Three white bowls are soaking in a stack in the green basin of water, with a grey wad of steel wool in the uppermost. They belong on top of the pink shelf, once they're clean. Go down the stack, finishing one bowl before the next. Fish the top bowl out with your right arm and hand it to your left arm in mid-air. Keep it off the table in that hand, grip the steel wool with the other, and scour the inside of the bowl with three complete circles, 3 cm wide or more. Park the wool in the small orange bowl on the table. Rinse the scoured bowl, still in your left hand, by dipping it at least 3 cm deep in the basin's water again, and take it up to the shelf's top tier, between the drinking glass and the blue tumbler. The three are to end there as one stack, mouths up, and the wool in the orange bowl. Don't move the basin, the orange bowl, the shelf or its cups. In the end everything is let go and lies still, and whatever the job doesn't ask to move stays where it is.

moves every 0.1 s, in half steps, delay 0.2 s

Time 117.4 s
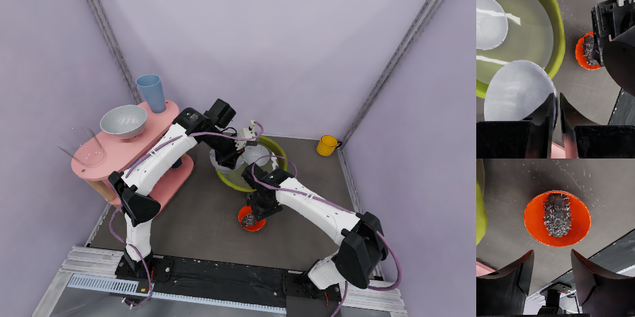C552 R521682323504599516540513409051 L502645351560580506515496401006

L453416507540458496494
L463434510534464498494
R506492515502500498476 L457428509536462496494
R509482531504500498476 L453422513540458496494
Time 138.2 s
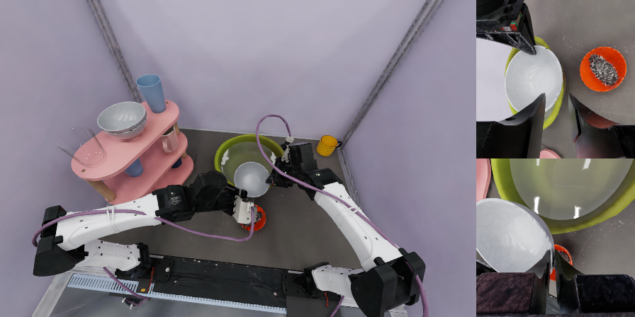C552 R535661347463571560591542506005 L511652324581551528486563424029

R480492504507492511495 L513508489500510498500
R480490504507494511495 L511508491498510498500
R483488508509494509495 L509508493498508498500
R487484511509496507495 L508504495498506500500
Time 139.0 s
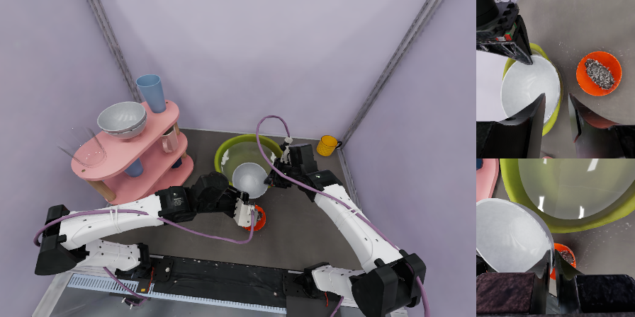C552 R532660347458568559588546511005 L513653323583551523483563424029

L498496502
L498496500
L498496500
L498496500
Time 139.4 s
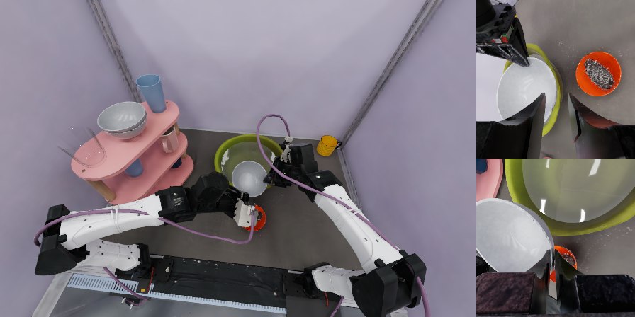C552 R532659347457567560588546512005 L514653322583551523482563424029

L498496502
L498496502
L505508510502498498500
L512520517504500500500
L519530524
L521542528
L515542525502500500500
L512534521
L512524517
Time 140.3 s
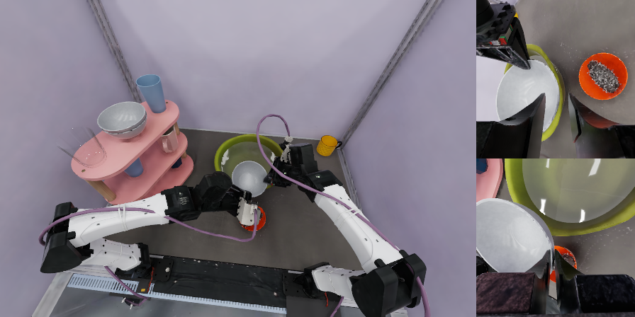C552 R532659347457567560588546512005 L516656325583551524483564425029

L512522517
L509522513
L507526509
L505524510
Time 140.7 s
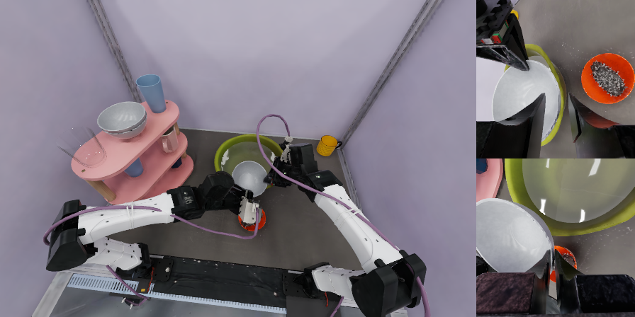C552 R532659347457567560588546512005 L518659328583550524483564425029

L505526511
L506528513
L503526510
L501522506
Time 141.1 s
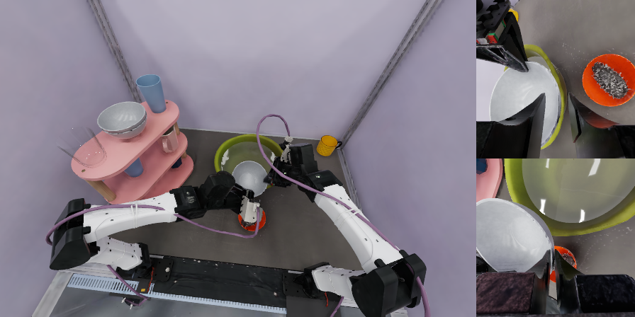C552 R532659348457567561588546512005 L519660329584549524484565425029

L498518502
L498514502
L498516502
L498514502
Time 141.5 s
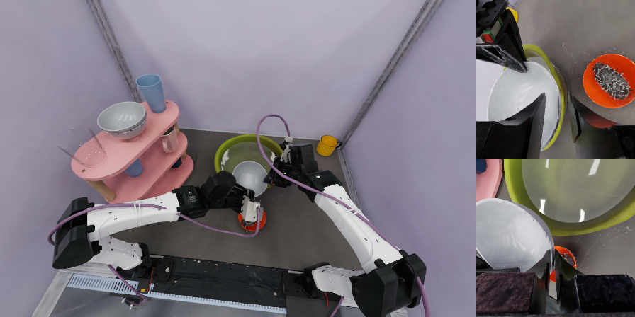C552 R532660347457567560588546512005 L519661329584549524484565425029

L500510502
L500504500
hold
hold
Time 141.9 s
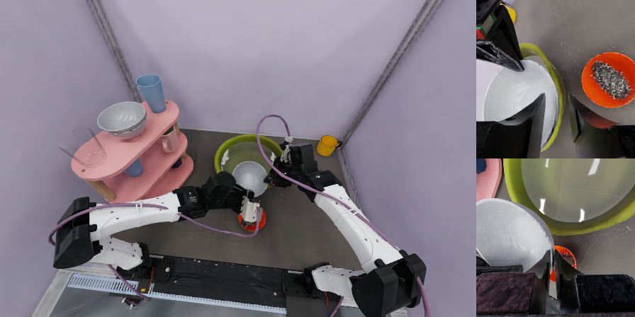C552 R532660347457567560588546512005 L519663330583550524483564425029

L500500500500500502470
L500498500500500500470
L500498500500500500482
L498494504502496500494
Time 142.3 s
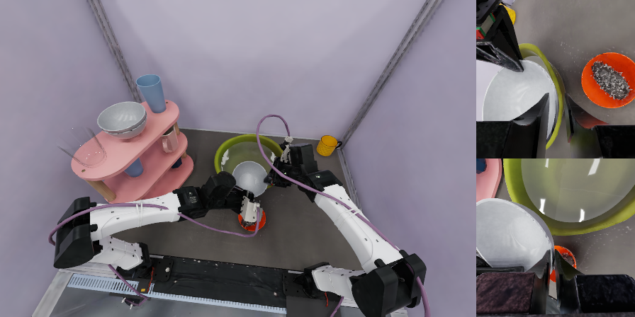C552 R532660347457567560588545513005 L519664329584550523482564425013

L499494506502496500494
L499494506502496500494
L498494504
L498494504
L498494504
L498494504
L498494504
L498494504
L498494504
L498494504
L498494504
L498494504
L498494502
L498494502
L498494502
R500500500498502502523 L498494502
R500500500498502502523 L498494504
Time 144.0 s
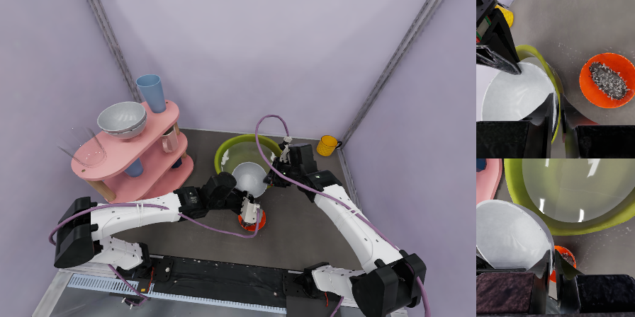C552 R532660347457567560588545513005 L519664329583550522481564425007

R500500500500500500520 L500494502
R506506499501496494500 L512484497503506494494
R508510499501496492500 L517478494503508490494
R508508497501496492500 L517478494503508490494
